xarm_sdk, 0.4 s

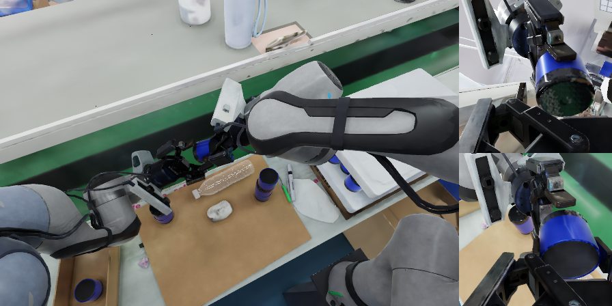R 459 -54 296, 28 61 -74, 81 -57 -16, 60. L 464 -43 286, -17 -88 45, -41 -35 -84, 88. Camera 138 40 852, 45 -22 -87, -43 -90 0
right.set_servo_cartesian([458.6, -53.5, 295.6, -168.1, -41.0, 47.2])
right.set_gripper_position(575)
left.set_servo_cartesian([464.5, -42.8, 285.9, -62.1, -17.4, 159.8])
left.set_gripper_position(849)

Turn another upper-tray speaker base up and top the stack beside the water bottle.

right.set_gripper_position(187)
left.set_servo_cartesian([462.7, -47.0, 293.0, -63.1, -17.7, 161.0])
left.set_gripper_position(848)
